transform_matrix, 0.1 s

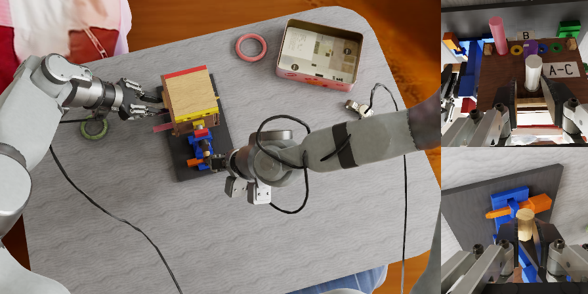R 470 -7 91, 42 38 -82, 0 91 42, 17. L 603 73 159, -2 -69 -72, 100 -1 -2, 24. Camera 106 63 1254, 31 -9 -95, -26 -97 0
right matrix: -0.907 0.002 0.421 0.470 0.180 0.906 0.384 -0.007 -0.381 0.424 -0.822 0.091; gripper: 0.017
left matrix: -0.010 1.000 -0.025 0.603 0.724 -0.010 -0.689 0.073 -0.689 -0.025 -0.724 0.159; gripper: 0.024

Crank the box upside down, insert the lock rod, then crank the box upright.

right gripper: 0.009
left matrix: -0.009 1.000 -0.011 0.608 0.728 -0.001 -0.686 0.098 -0.686 -0.014 -0.728 0.180
